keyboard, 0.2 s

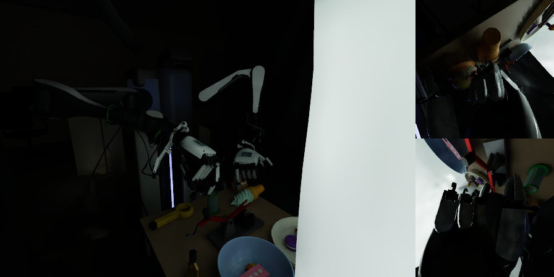R -18 273 496, 41 85 35, -79 14 59, 36, tips 49 101 62, 50 40 68, 27 74 -2, 39 71 -18, 48 69 -36. L 132 382 721, -52 85 -7, -16 -17 -97, 57, tips 31 -120 65, 35 -31 74, 25 -74 9, 40 -72 -4, 57 -69 -15. Camera 411, 0 25 97, 100 0 0

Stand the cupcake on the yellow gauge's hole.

R> a22 f3 w1 i1 e2 z6 L> x43
